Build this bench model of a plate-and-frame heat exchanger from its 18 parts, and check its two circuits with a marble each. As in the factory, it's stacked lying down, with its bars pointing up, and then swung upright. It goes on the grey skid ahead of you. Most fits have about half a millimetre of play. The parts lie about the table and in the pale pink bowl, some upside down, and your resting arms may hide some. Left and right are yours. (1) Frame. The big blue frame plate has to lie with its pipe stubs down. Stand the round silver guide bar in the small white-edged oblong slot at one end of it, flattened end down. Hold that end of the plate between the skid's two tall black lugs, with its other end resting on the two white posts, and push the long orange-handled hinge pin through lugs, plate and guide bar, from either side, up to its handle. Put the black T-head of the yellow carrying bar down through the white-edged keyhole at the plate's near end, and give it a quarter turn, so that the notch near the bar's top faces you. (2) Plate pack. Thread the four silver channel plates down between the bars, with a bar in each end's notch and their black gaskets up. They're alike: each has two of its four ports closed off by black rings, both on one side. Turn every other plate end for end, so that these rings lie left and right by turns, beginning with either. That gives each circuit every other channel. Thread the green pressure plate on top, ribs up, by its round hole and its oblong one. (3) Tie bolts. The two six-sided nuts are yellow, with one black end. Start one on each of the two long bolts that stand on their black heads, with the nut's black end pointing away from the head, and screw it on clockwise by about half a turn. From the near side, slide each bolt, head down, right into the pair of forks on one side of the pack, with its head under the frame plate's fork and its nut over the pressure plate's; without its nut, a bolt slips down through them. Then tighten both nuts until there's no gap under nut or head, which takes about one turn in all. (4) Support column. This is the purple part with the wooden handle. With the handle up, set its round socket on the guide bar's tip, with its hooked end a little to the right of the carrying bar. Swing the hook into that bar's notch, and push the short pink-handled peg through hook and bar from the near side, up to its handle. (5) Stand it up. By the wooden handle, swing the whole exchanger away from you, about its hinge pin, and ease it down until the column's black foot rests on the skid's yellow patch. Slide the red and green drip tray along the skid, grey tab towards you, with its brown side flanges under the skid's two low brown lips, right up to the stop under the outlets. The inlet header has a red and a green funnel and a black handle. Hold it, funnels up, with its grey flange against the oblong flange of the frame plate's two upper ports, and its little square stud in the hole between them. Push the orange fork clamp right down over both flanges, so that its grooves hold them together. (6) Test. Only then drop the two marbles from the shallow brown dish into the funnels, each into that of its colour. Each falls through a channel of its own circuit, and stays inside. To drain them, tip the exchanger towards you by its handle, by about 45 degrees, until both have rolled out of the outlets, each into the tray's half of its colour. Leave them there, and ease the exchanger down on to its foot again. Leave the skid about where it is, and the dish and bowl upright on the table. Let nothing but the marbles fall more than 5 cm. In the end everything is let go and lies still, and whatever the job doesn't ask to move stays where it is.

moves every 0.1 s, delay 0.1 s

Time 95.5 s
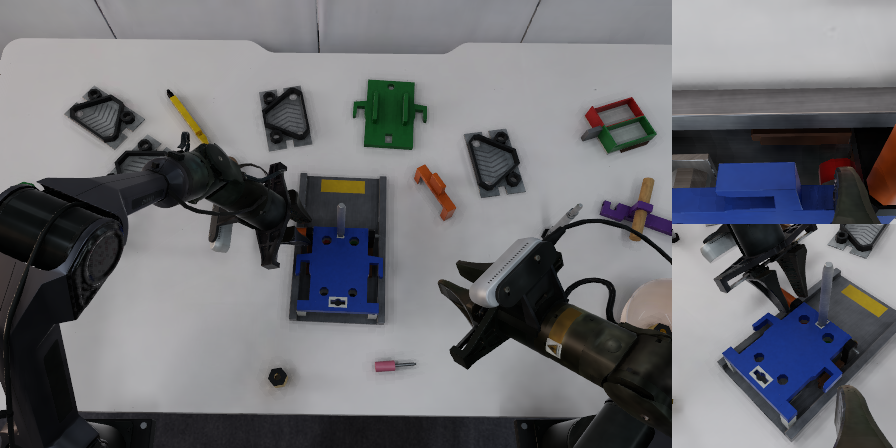C567 R533653300442560556572505569026 L488703333552585497503502600031

L495502499
L497501500
hold
hold
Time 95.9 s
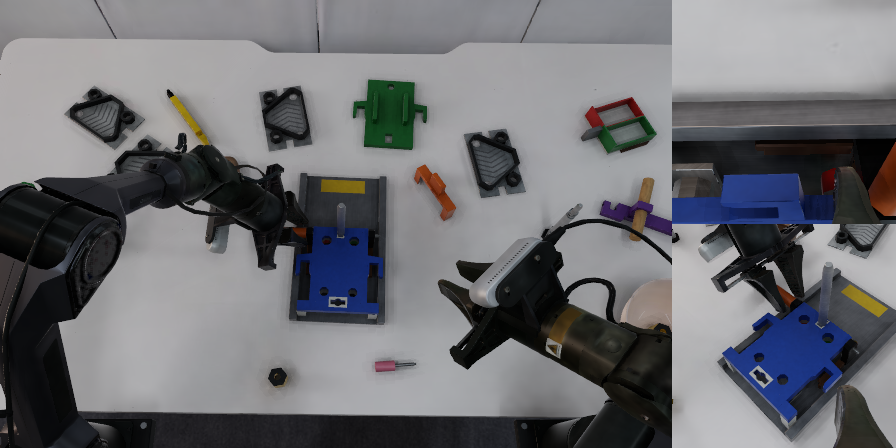C567 R533653300442560556572505569026 L487704333552585497503502600031

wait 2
L494491499499500500500
L489481499498499500500
L484472499498499499507
L484467498498500499507
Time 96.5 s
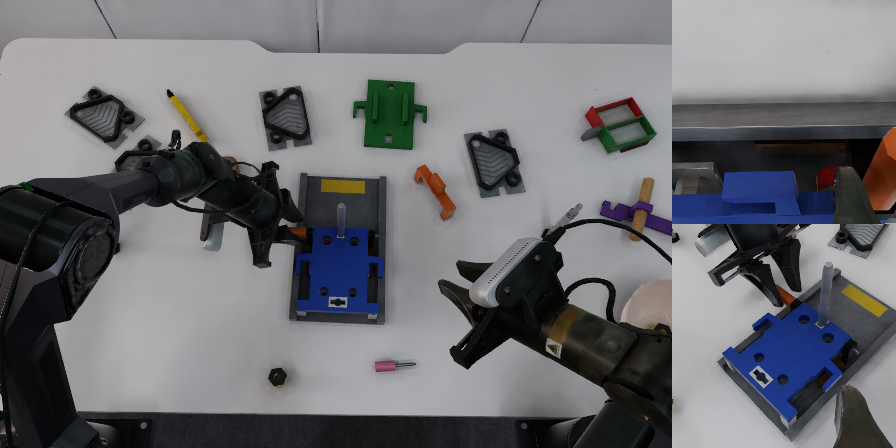C567 R533653300442560556572505569026 L484700333551586497502502600034

L478471495499503504500
L471475493500506509500
L468486493501510514500
L467495495502512518500
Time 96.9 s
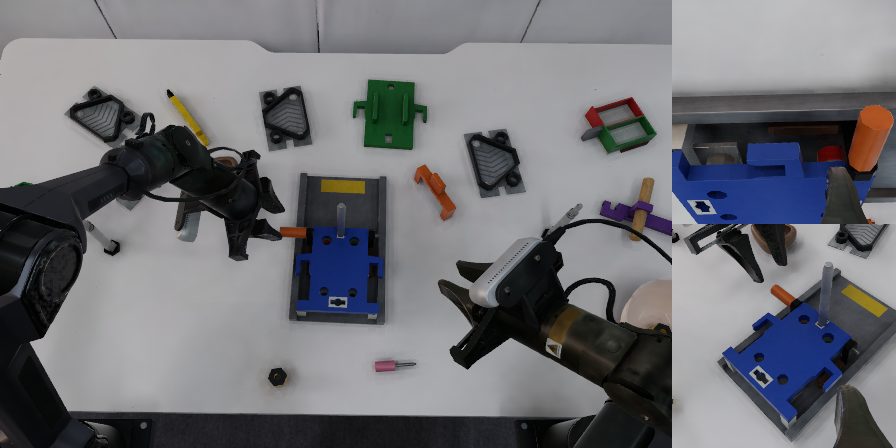C567 R533653300442560556572505569026 L475693332544589495508502600038

L468501500503512520500
L468503504505512520500
L470503508506512520500
L472502510506512520500
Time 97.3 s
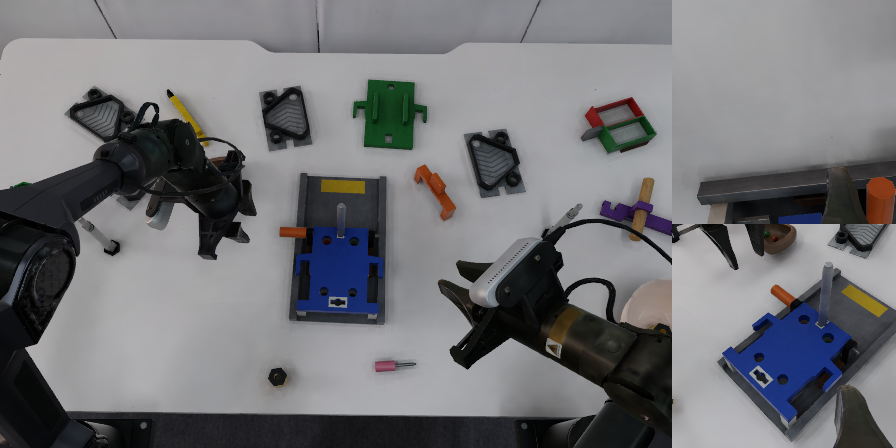C567 R533653300442560556572505569026 L464695332523597494521501598038

L474501515507512520500
L474502518508512520500
L475502520509512520500
L477501522509512520500
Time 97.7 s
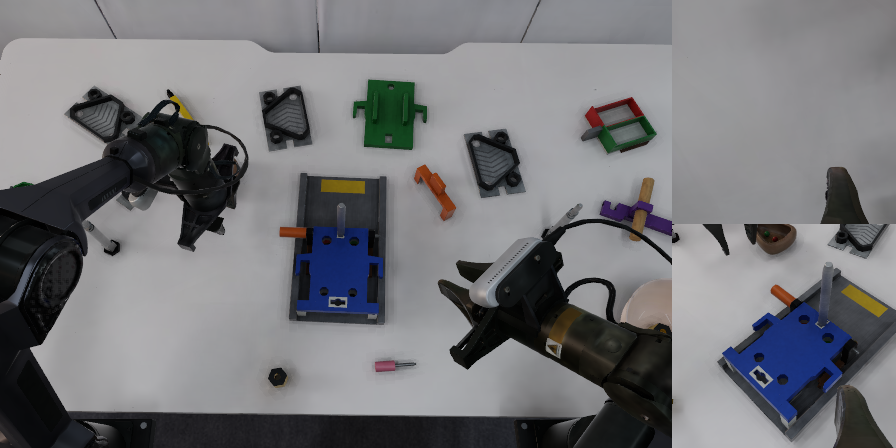C567 R533653300442560556572505569026 L454696337501600500534499594038

L480499527510512519500
L482498530511512518500
L485496532512512518500
L488495534512512517500
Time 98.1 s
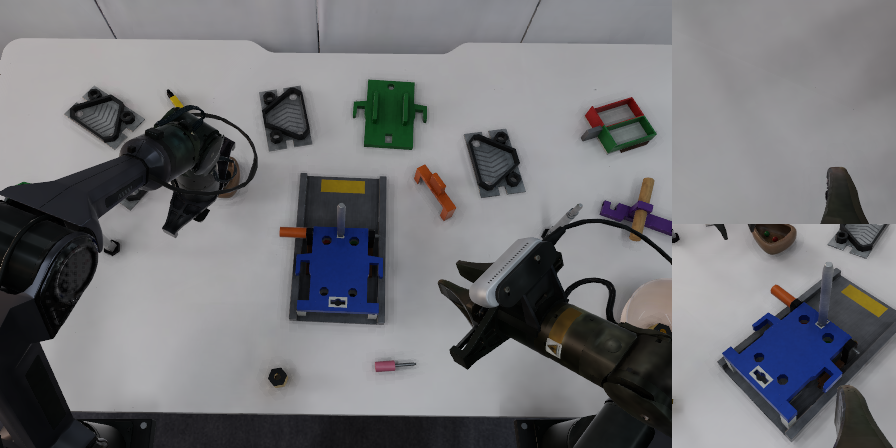C567 R533653300442560556572505569026 L447697344480597511547500588038

L492494537513513516500
L495493539514514516500
L498492541514515515500
L501491542514515514500
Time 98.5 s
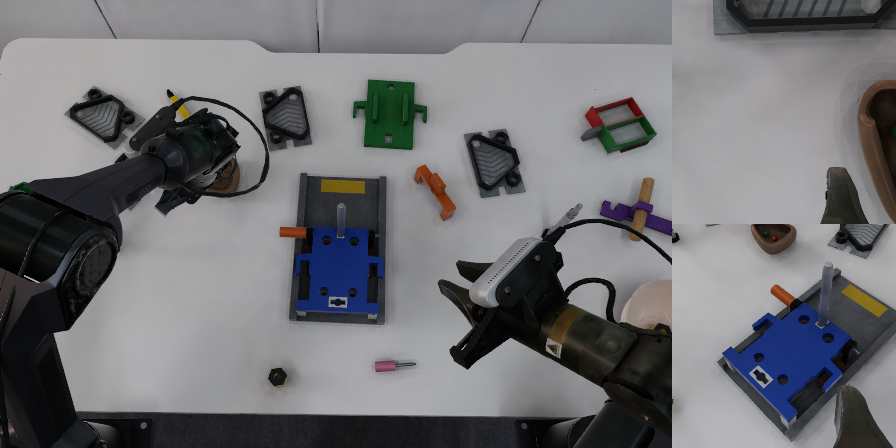C567 R533653300442560556572505569026 L443696355466590527561499579038

L504493544514515514500
L507494545514516513500
L507495532510511509500
L505499528508509506500
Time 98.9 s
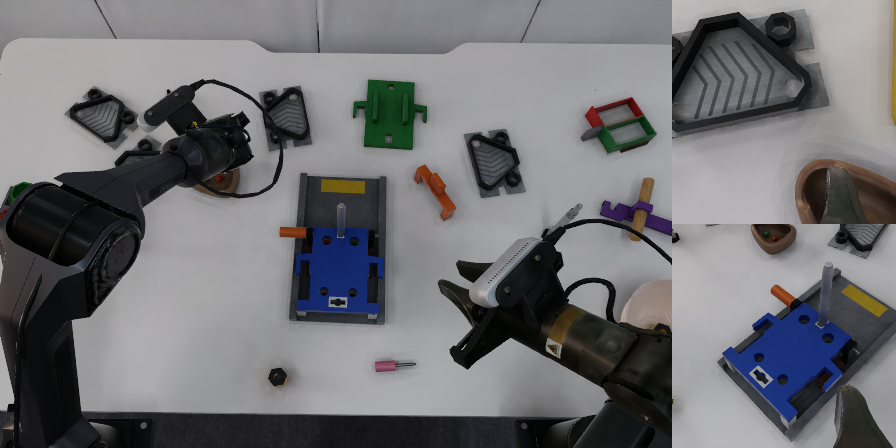C567 R533653300442560556572505569026 L443696368460580544574500568038

L504503526507506504500
L503505526507506504500
L502504522506505503500
L499503518504503502500
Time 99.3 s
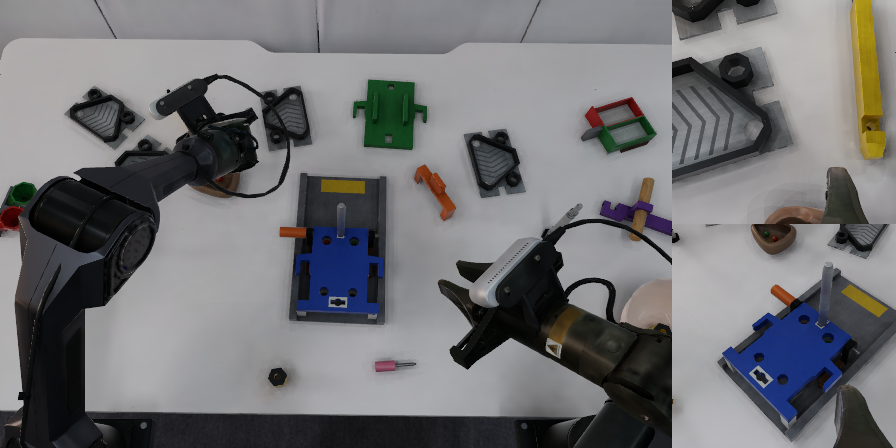C567 R533653300442560556572505569026 L444699374460576551579500561038

L497503515503500500500
L497503512
L497503510
L498502510
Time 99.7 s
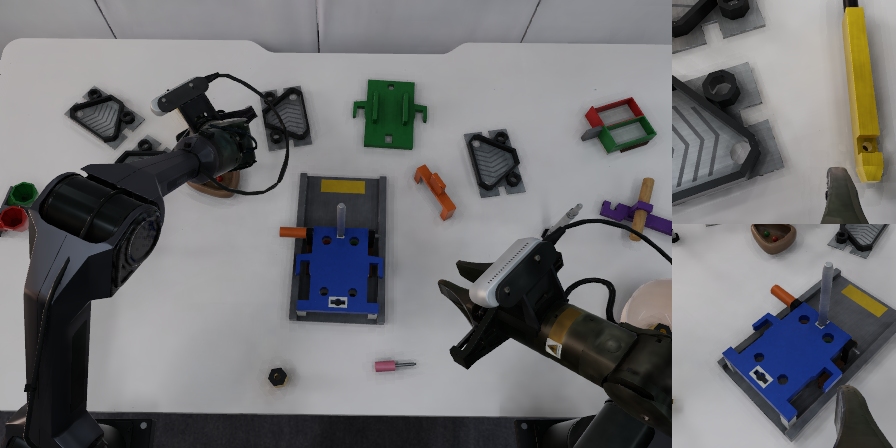C567 R533653300442560556572505569026 L442701377460575552579500561038

L498502510
L498502510
L499500508
L500498507
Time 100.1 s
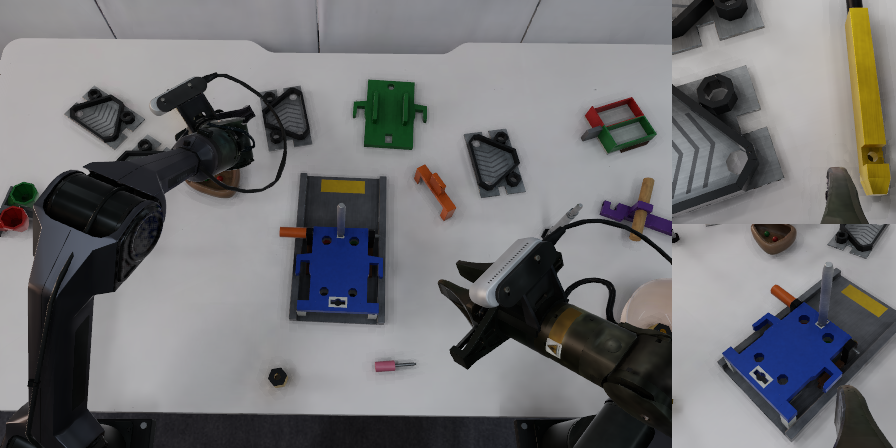C567 R533653300442560556572505569026 L441703379460575552579500561038

L501496505
L501496505
L501496505
L501496505
L501497504
L500498502
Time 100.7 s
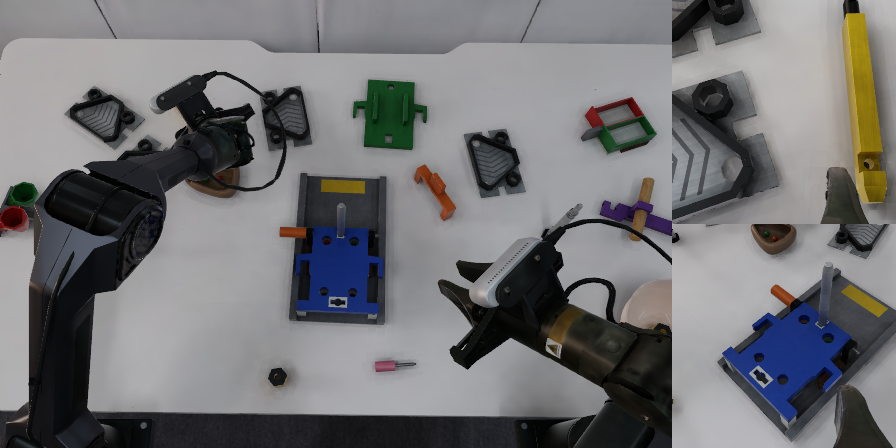C567 R533653300442560556572505569026 L442702380460575553579499561038

hold
hold
hold
L496508507
L494514512
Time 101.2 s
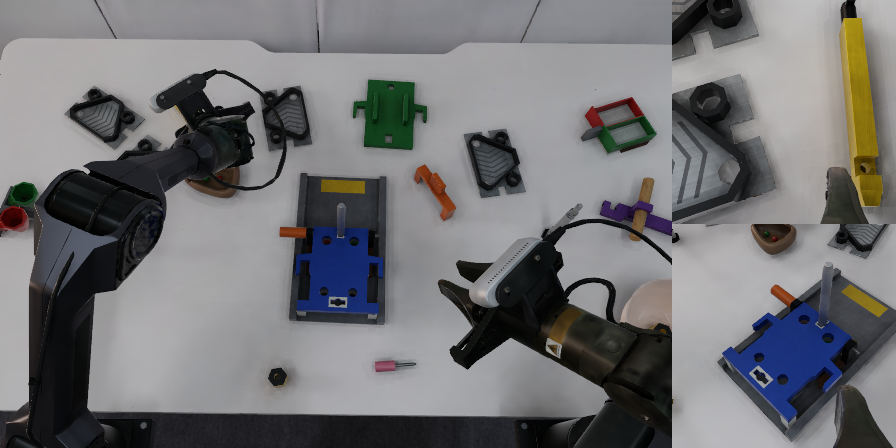C567 R533653300442560556572505569026 L441702380460574553579498562038

L493514512
L494513510500501501500
L495511509
L496509509
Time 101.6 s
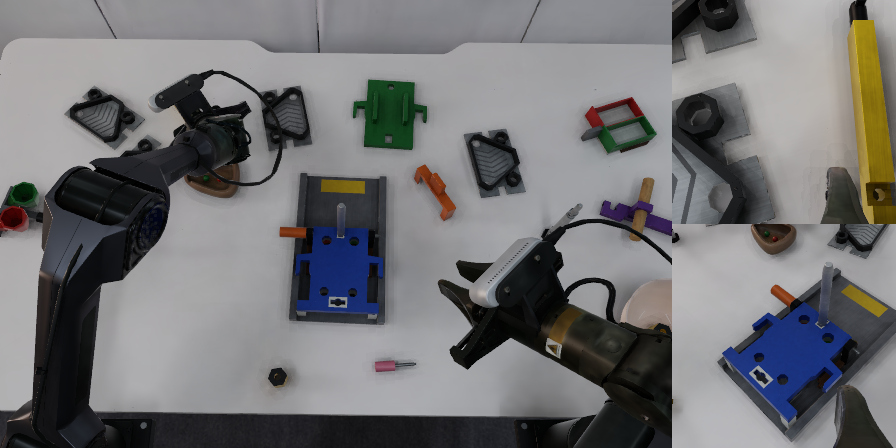C567 R533653300442560556572505569026 L439707384459574553579499562038

L497506507
L498505505
L498505505
L498505505
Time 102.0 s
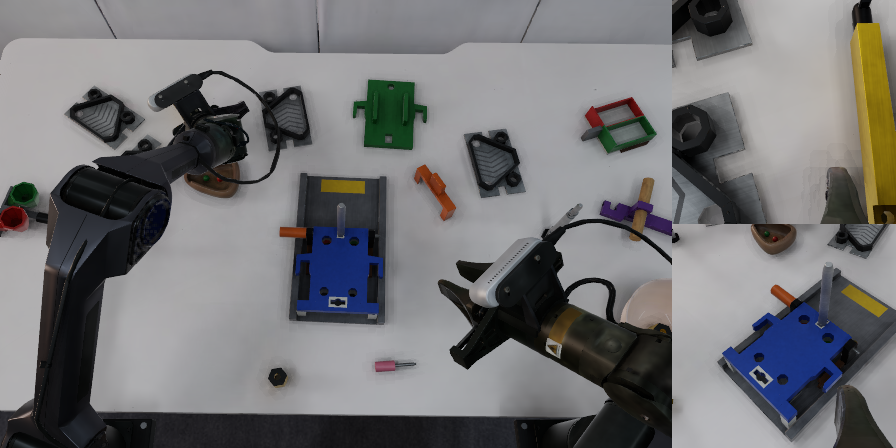C567 R533653300442560556572505569026 L438710386459574553579499561038

L497506506
L497506506
L498504504
L499501502
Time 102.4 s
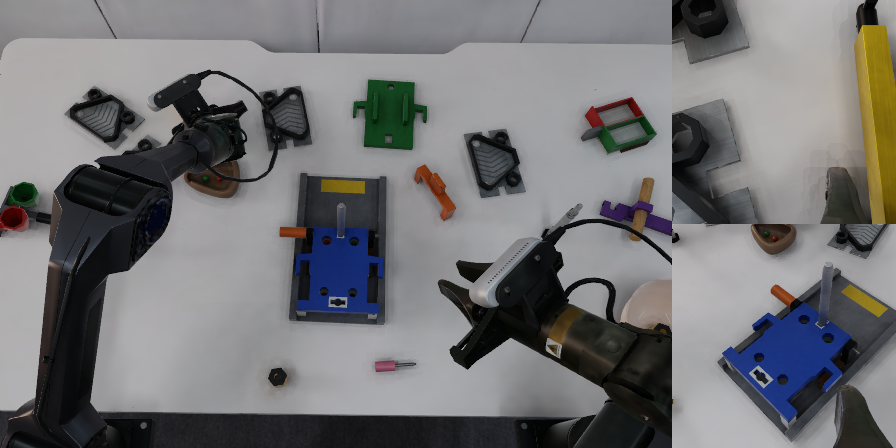C567 R533653300442560556572505569026 L436712387459574553578499562038

hold
hold
L501499501500502500463
L501499501500502500463
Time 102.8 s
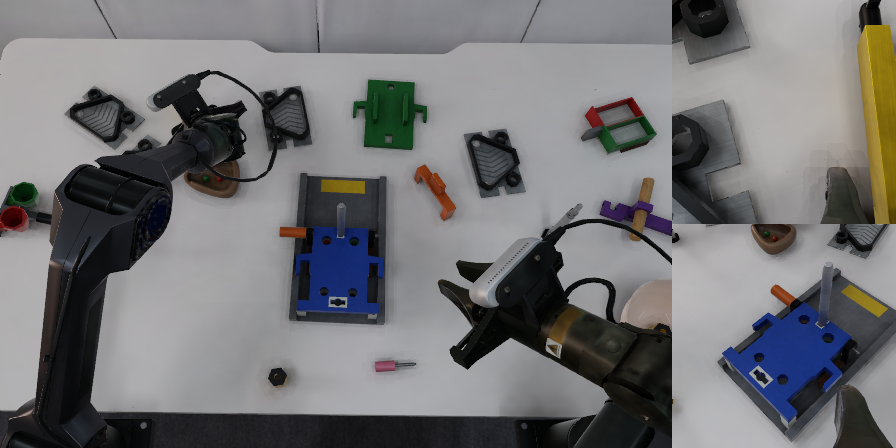C567 R533653300442560556572505569026 L436712388460574553579498562024

L501500500500501500477
L500500499500500500489
L500500499500500501489
L500500499500500501489
hold
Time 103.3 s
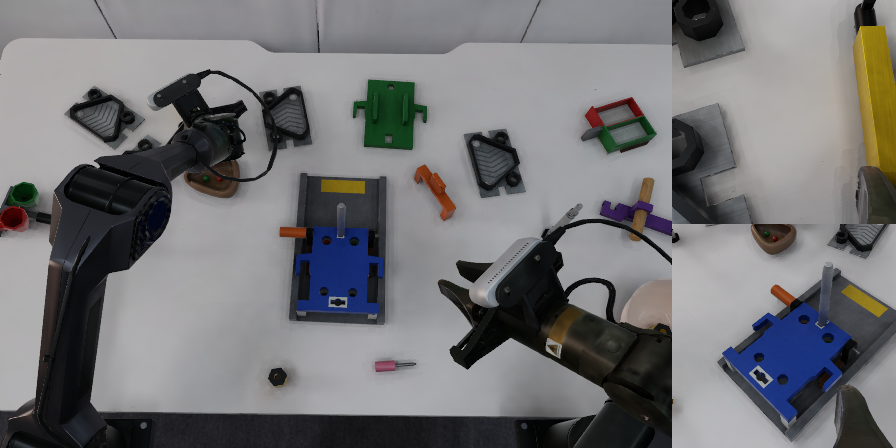C567 R533653300442560556572505569026 L436712388460574554579498561012

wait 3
L499488499
L500476499
L502465495500498498490
L505458492500497495490
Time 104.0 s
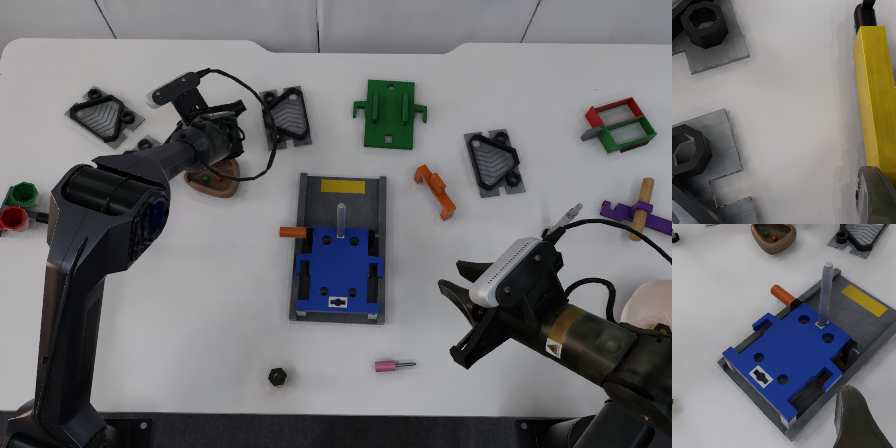C567 R533653300442560556572505569026 L436708387459574554579500561012

L513460480499493489490
L520464469497491484490
L525473462495490481490
L527478461494490480490
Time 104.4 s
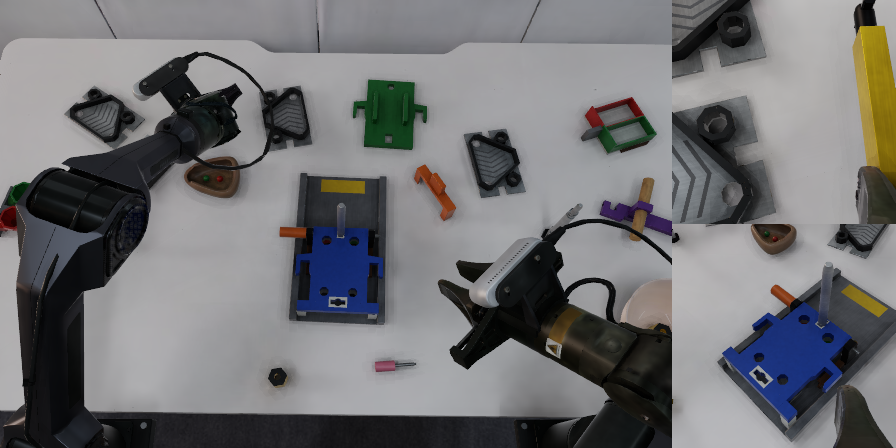C567 R533653300442560556572505569026 L440696380465580549573490568012

L522485470496492485490
L522488470495493485490
L524488467495493484490
L522489471495494486490
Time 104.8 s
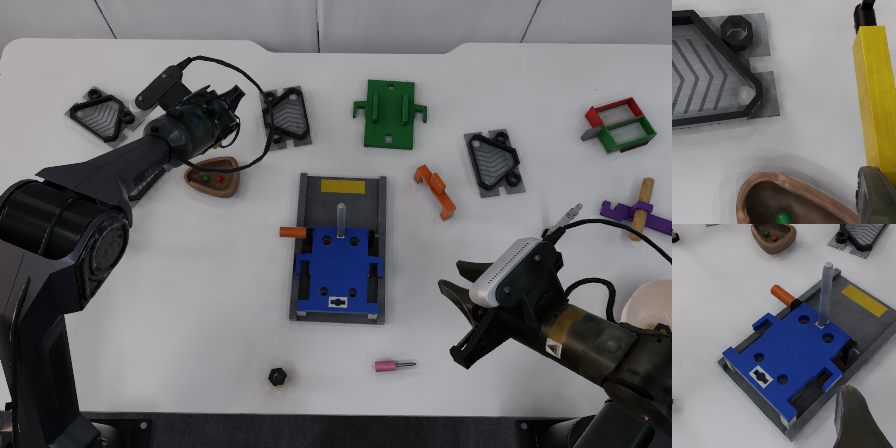C567 R533653300442560556572505569026 L446691370475588541564483575012

L525489470495494485490
L528489468494494484490
L525490471495495485490
L527490470495495484490
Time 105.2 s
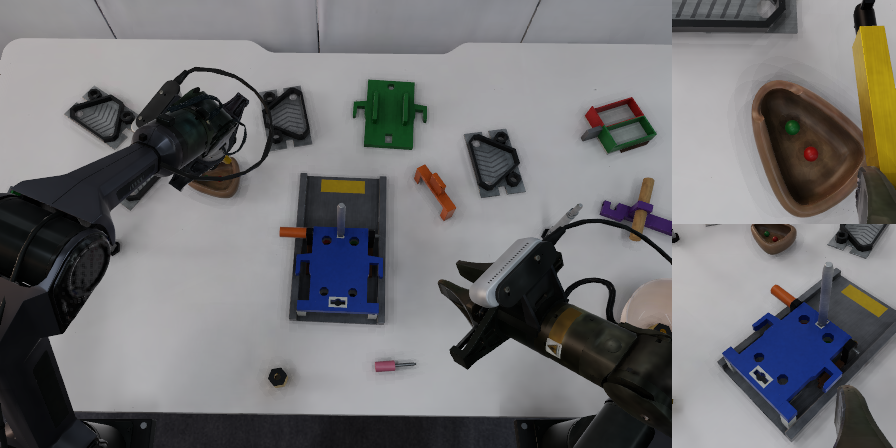C567 R533653300442560556572505569026 L453688360486593534555479581012

L529489468494495483490
L527490471494495485490
L529489470494495484490
L530489467493495484490
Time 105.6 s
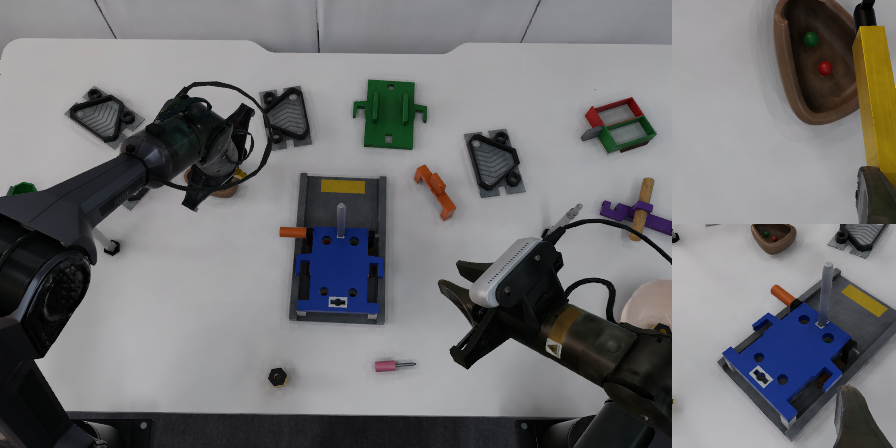C567 R533653300442560556572505569026 L460686351498596527546477585012

L527490470494496485490
L529489469493495484490
L530488468493495483490
L528488472494496485490
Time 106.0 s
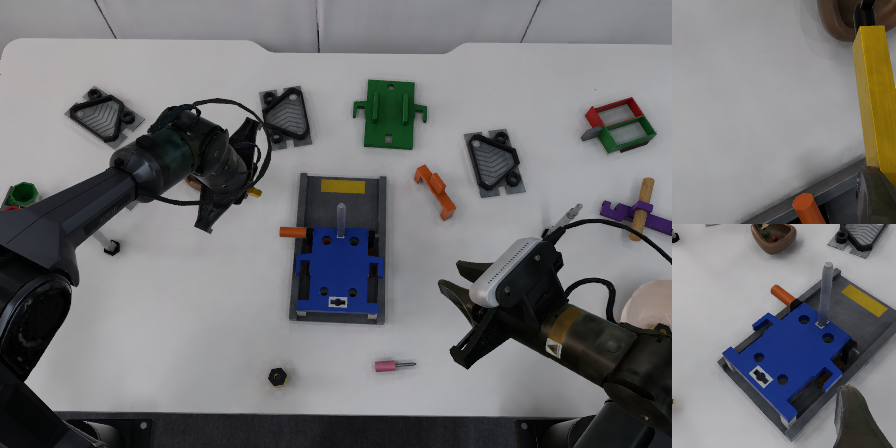C567 R533653300442560556572505569026 L468683340511597520537477590012

L529488470493496484490
L530487468492496483490
L527488471493496485490
L529486470492496484490
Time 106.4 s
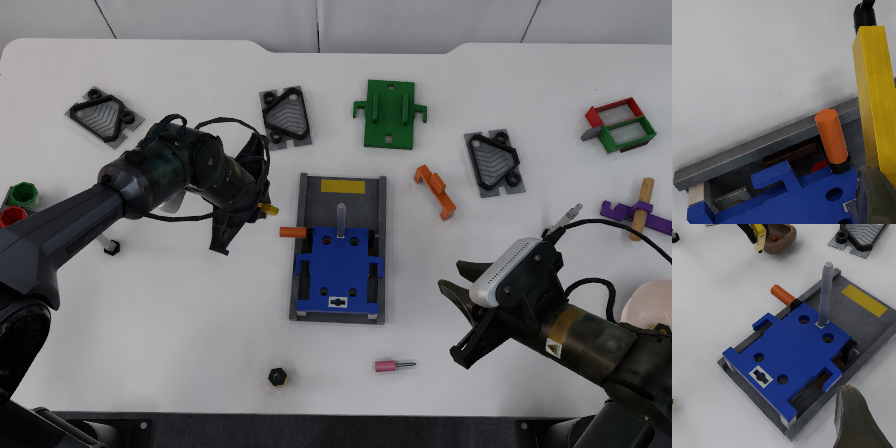C567 R533653300442560556572505569026 L476680331526596513529480593012

L530485469492496483490
L527486473493497485490
L528485472492496484490
L530484471491496482490
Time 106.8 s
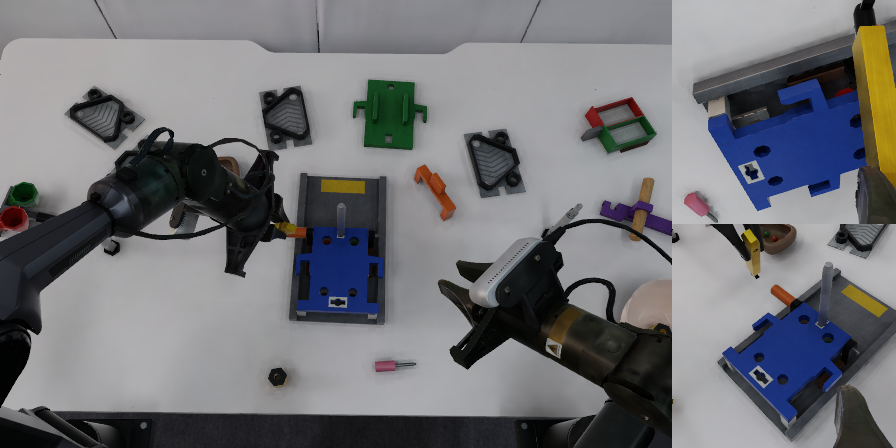C567 R533653300442560556572505569026 L483677322539592507522484596012

L525485476493496485490
L527484475492495483490
L530482474491494482490
L533482472490493479490
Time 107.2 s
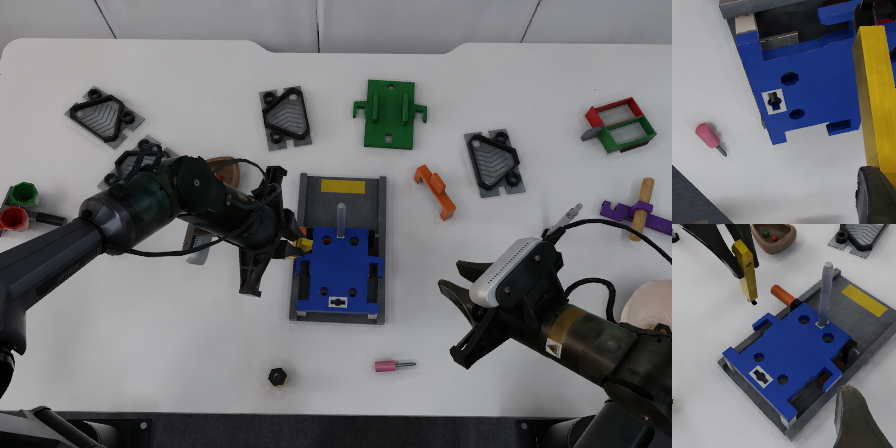C567 R533653300442560556572505569026 L490673314554584500515490598012

L532482474490493479490
L524486483493494484490
L520494489494494487490
L518500493495494489490
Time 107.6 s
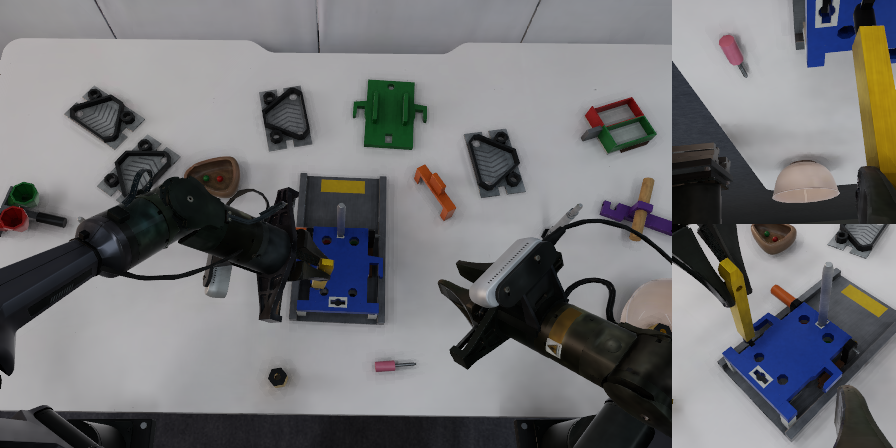C567 R533653300442560556572505569026 L498670306567574495509499600012

L517504494495495489490
L513504496496496492490
L508506499498497495490
L505507502499497498490
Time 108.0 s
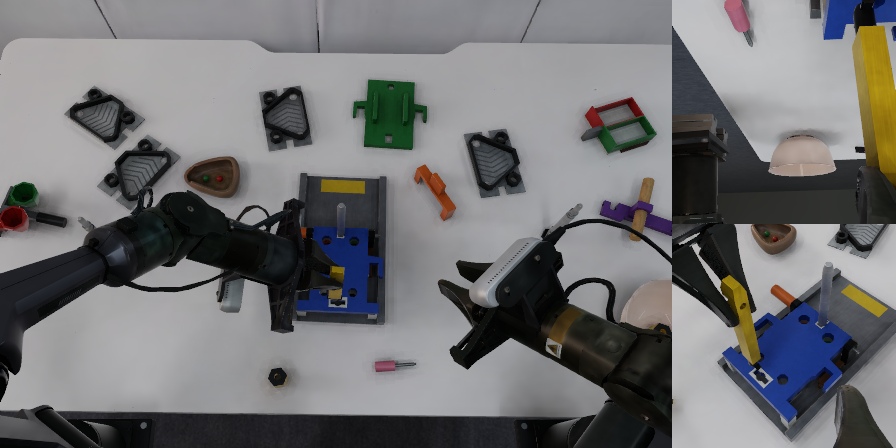C567 R533653300442560556572505569026 L501672304574567495505502600012

L504509503
L504510503
L503509502
L503509502
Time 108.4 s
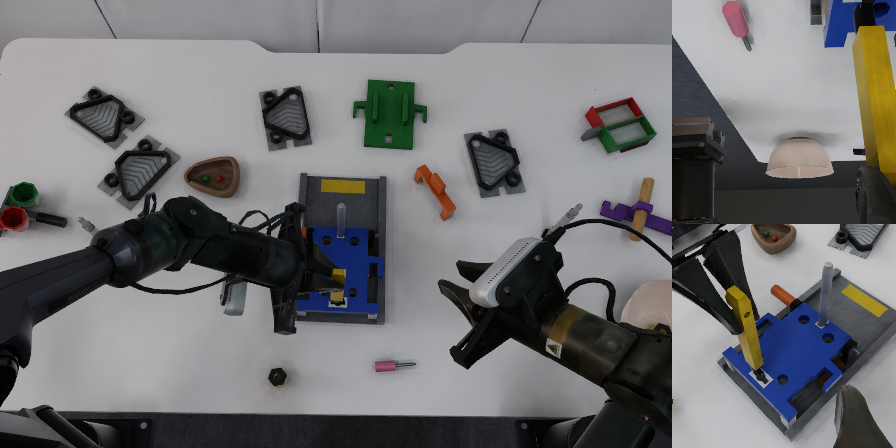C567 R533653300442560556572505569026 L501675304574567495505502600012

L503507502
L503504502
L503502502
L503501502
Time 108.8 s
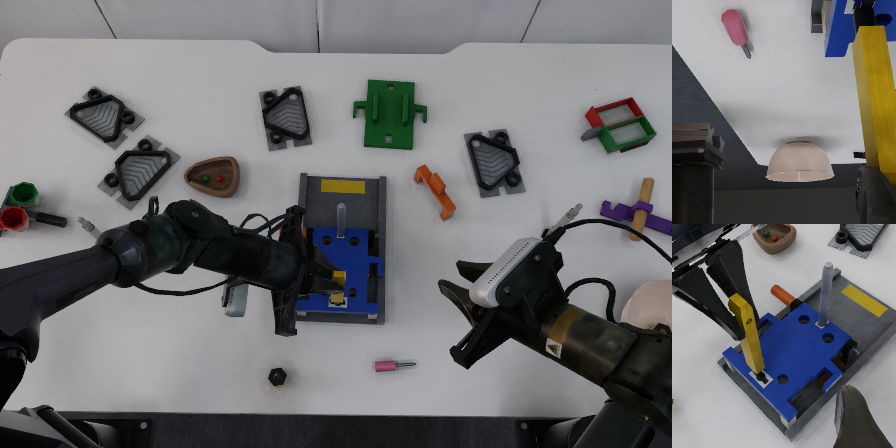C567 R533653300442560556572505569026 L501676304574567495505502600012

L503501501
L503500501
L502500501
hold
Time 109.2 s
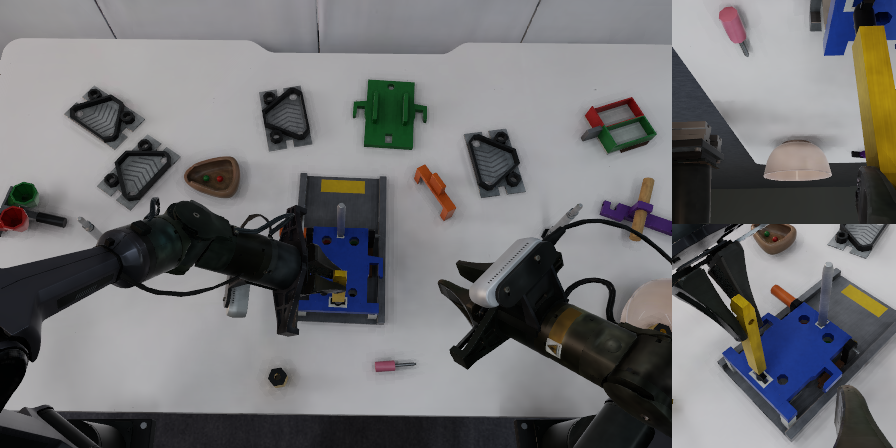C567 R533653300442560556572505569026 L502676304574567496503502600012

hold
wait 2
L499501500
L499502500
L499503500
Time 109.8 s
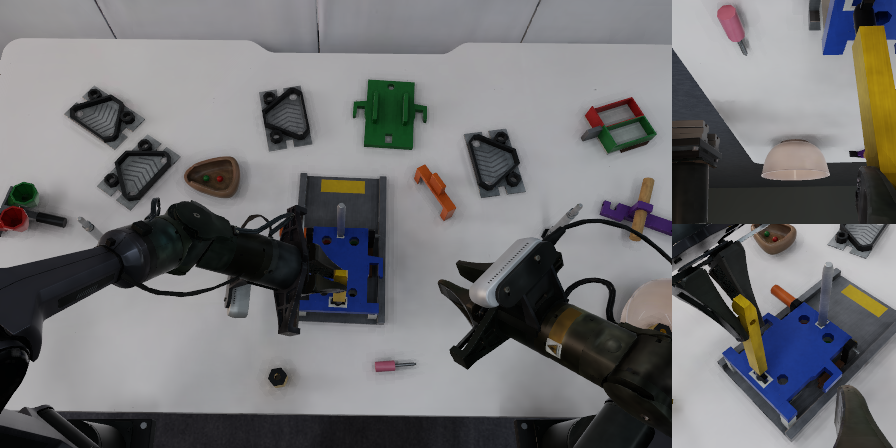C567 R533653300442560556572505569026 L502677304574567496503502600012

L499503501500500499490
L498503501
L498503501
L498503501
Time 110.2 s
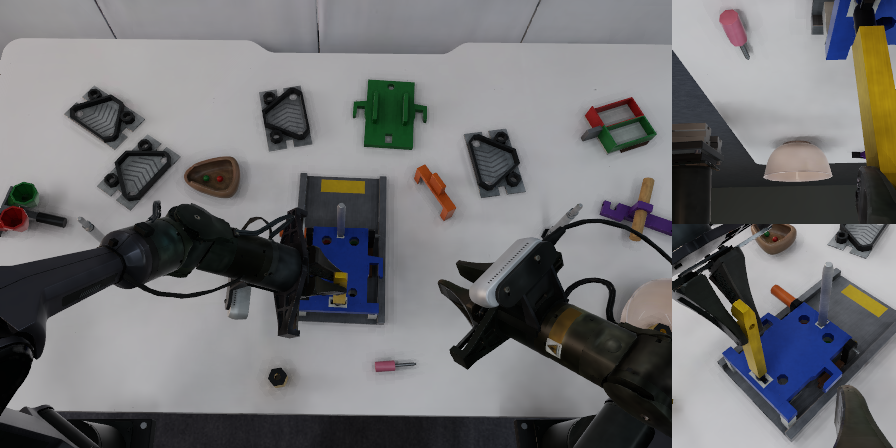C567 R533653300442560556572505569026 L502678304574567496504502600012

L498504502
L499505502
L499505502
L498505502
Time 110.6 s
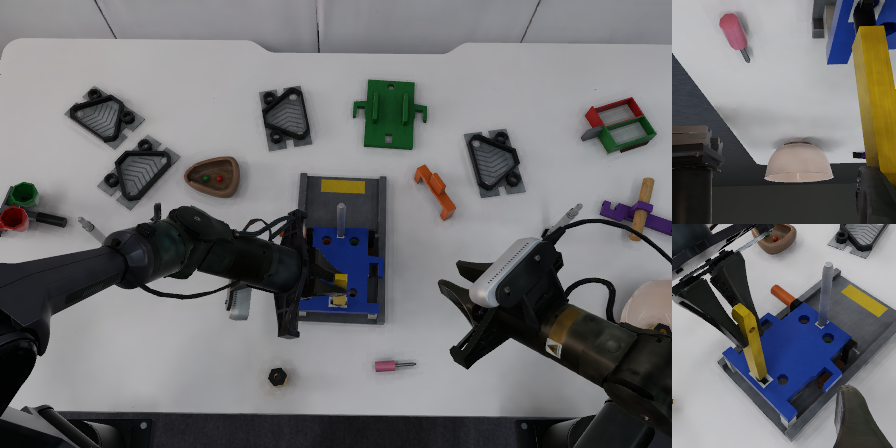C567 R533653300442560556572505569026 L502679304575566496504502600012

L498504501
L497504501
L497504501
L497504500
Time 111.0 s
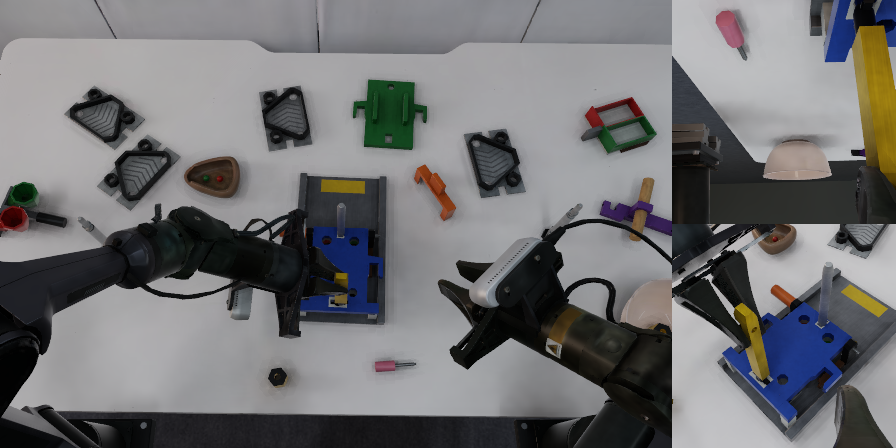C567 R533653300442560556572505569026 L502679304575566496504502600012

L497504500
L497504500
L498504500
L498503500
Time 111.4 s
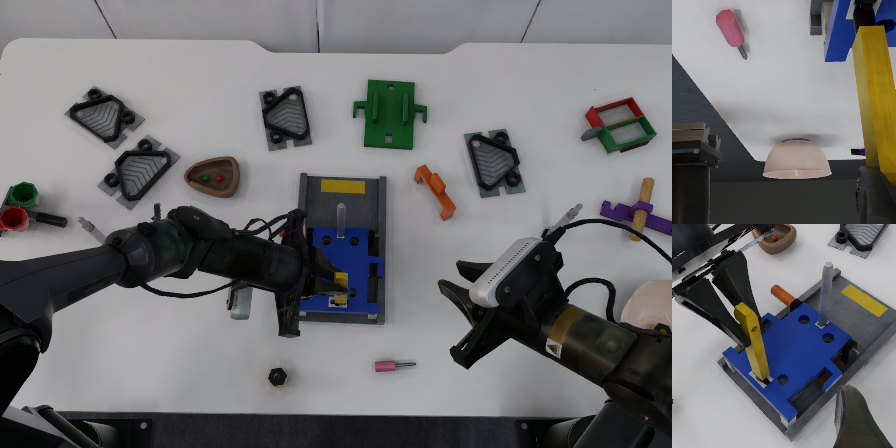C567 R533653300442560556572505569026 L502679304576565496504502600012

L498503500
L498503500
L498503500
L498503500
L498503500
L499502500
L499502500
L499502500
L499502499
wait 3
L501501499
L502501498500500501490
L501501499
L499501500
L497501501
L497501500
L496501500
L495501501
L498502500
L500503500
L500503500
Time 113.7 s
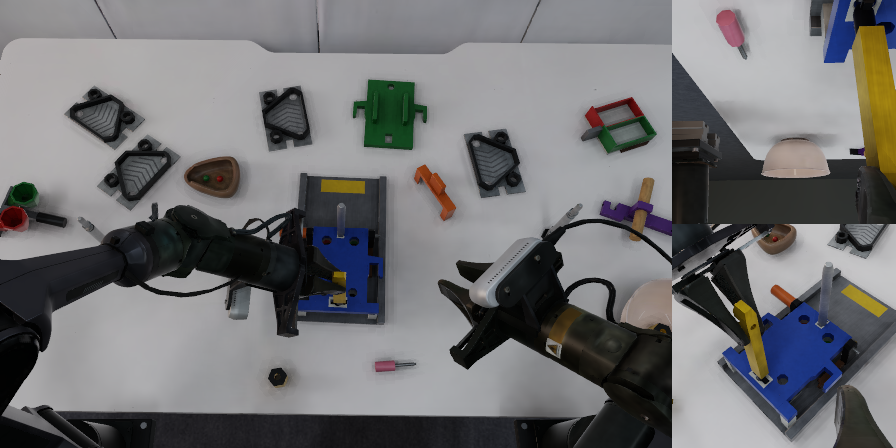C567 R533653300442560556572505569026 L502679304576565496503503600012

L500503500
L500503500
L500503500
L500503500
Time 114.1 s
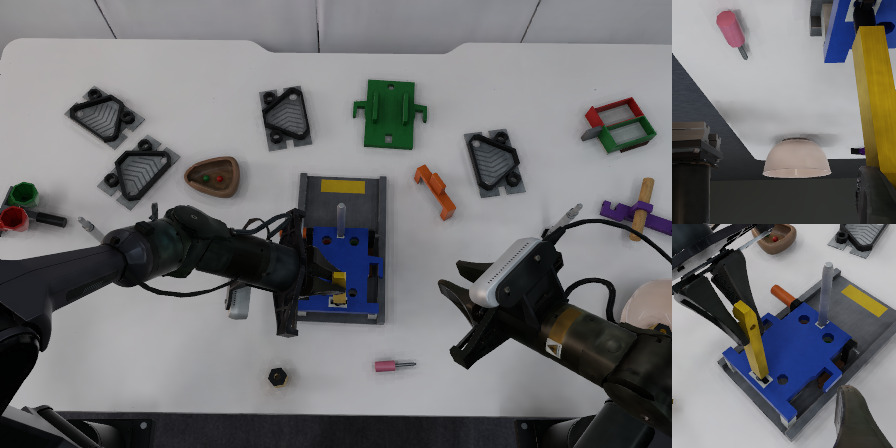C567 R533653300442560556572505569026 L502679304576565496504502600012

L500503500
L500503500
L500503500
L500503500
L500503500
L500503500
L500503500
L500503500
L502499500
L503495499
L500496500
L498498500
L499496500
L499495500
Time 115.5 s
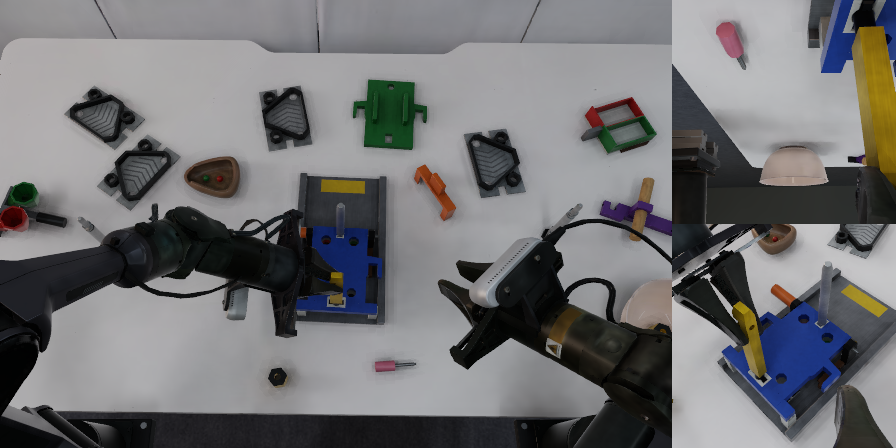C567 R533653300442560556572505569026 L501680304574567497502503600012

L499496500
L499497500
L500499500
L500500501
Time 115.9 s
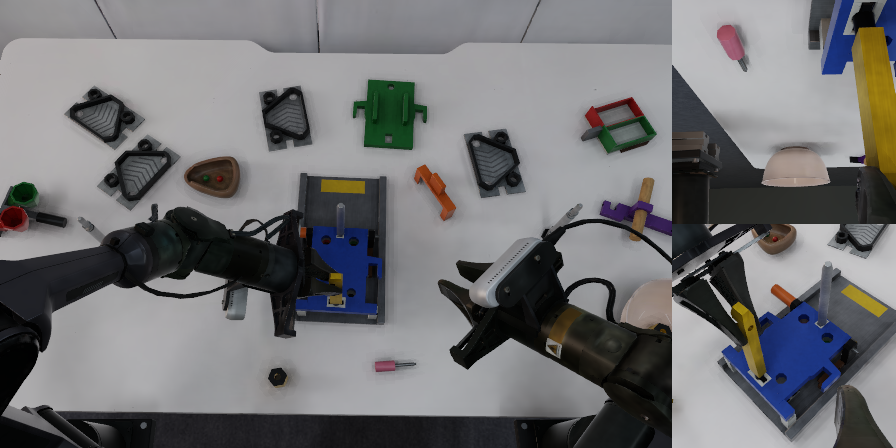C567 R533653300442560556572505569026 L501680304574567496504502600012

L501499500
L503497499
L503495499
L504494499
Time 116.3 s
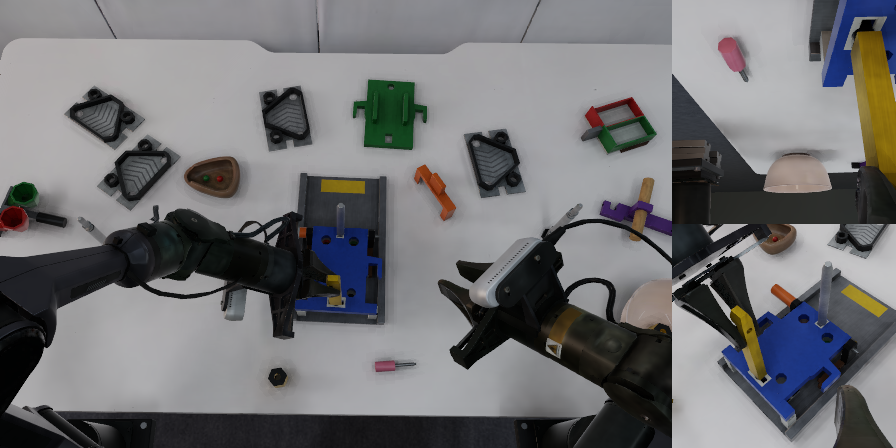C567 R533653300442560556572505569026 L500682304574568496503502600012

L504493499
L504493499
L504493499
L504493499
L503493500
L503494500
L503494500
L503494500
L503495500
L502495500
L502495500
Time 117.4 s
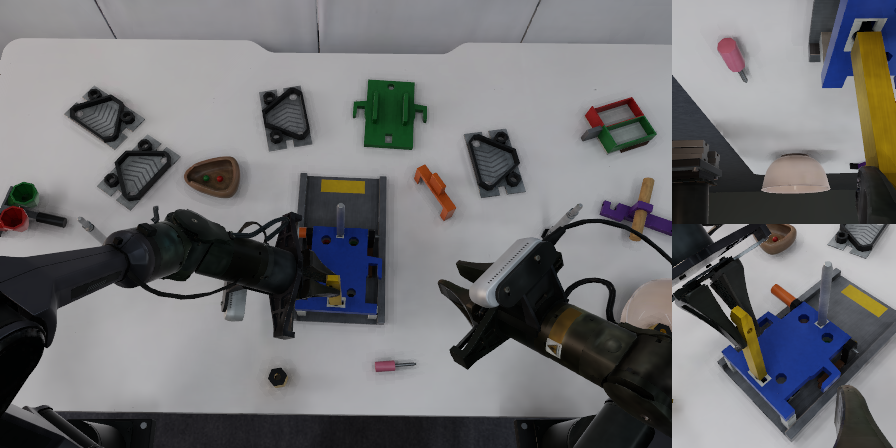C567 R533653300442560556572505569026 L500682304574568496503502600012

L502496500
L502496500
L502497500
L502497500
L502498500
L502498500
L501498500
L501498500
L501498500
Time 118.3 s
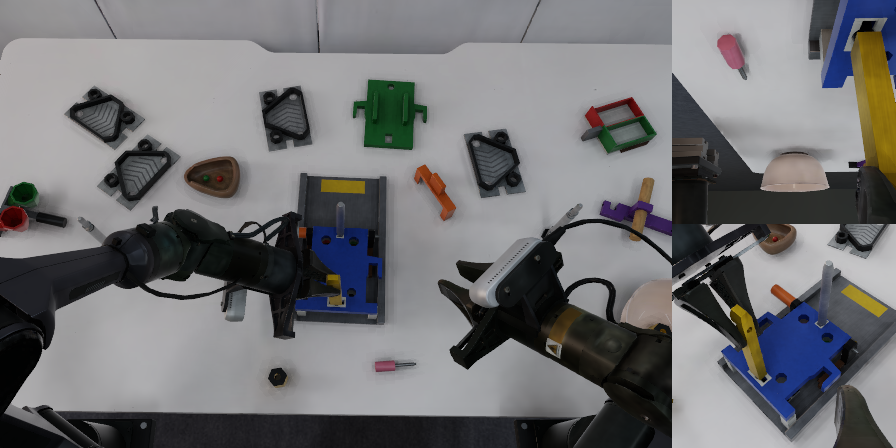C567 R533653300442560556572505569026 L500681304574567497503502600012

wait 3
L502503500500500502490
L503506500
L502506500
L502509500499501504490
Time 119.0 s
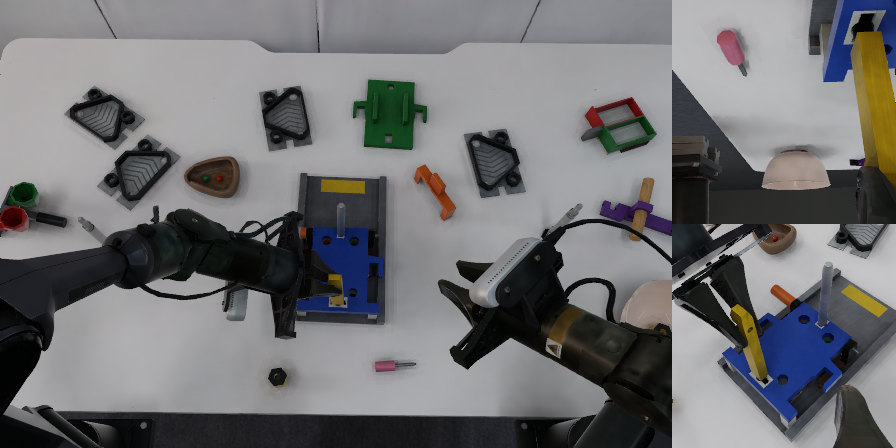C567 R533653300442560556572505569026 L501681304574567497503502600012

L503511500499501505490
L503511500500501504490
L502509500500500503490
L501507500
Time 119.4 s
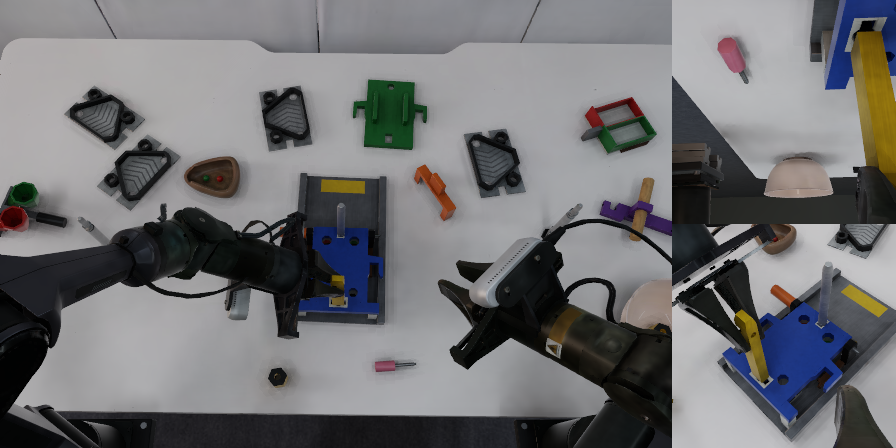C567 R533653300442560556572505569026 L501683304572569496504502600012

L500506500
L500505500
L500505500
L500505500
L500504500
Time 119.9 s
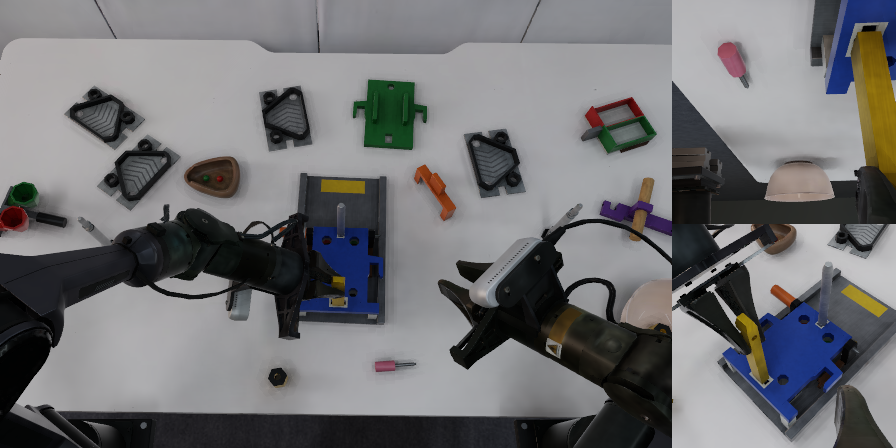C567 R533653300442560556572505569026 L502683304572570496504502600012

L500502501
L500502501
L500502500
L500502500
hold
